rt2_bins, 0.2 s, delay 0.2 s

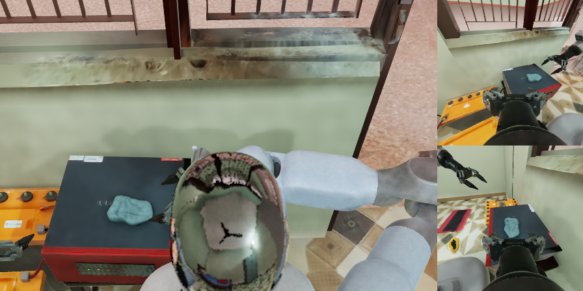R 396 153 689, 17 74 -65, 97 -23 0, 103. L 297 446 760, 76 -31 -58, -39 -92 -2, 103. Camera -257 18 1710, 63 -2 -78, -3 -100 0

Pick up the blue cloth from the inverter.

0 130 141 123 128 128 128 4 128 128 128 128 128 128 0
